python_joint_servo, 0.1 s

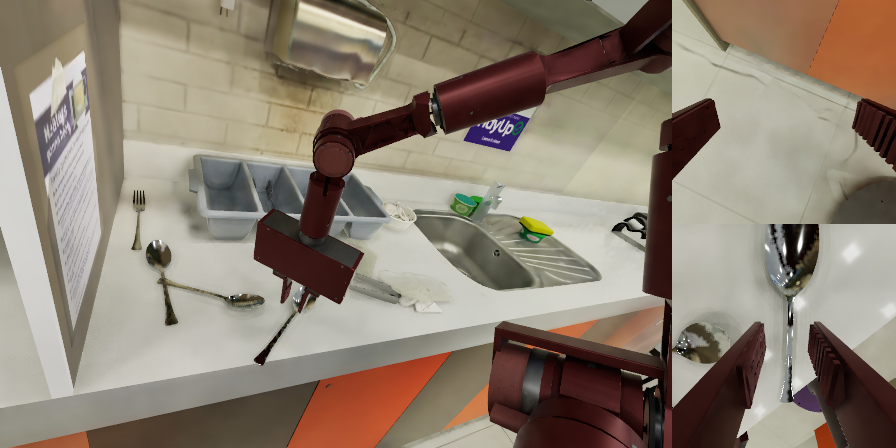R joints 82 76 -66 -107 140 54 109, 445 -375 62, 5 -13 -99, -93 -36 0, 28. L joints 74 89 -77 -82 10 45 -16, 483 390 -438, 53 -1 -85, -3 -100 0, 92. Base. Head -49 40. Camera 206 -34 491, 45 -73 -51, -70 -65 30
right.servo_j([1.430, 1.320, -1.153, -1.875, 2.437, 0.949, 1.907])
right.gripper.move(0.028)
left.servo_j([1.289, 1.561, -1.343, -1.438, 0.171, 0.782, -0.282])
left.gripper.move(0.092)
base.move(0.000, 0.000, 0.000)
head.move(-0.853, 0.698)

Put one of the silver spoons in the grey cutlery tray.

right.servo_j([1.378, 1.342, -1.175, -1.895, 2.410, 0.873, 1.965])
head.move(-0.850, 0.697)
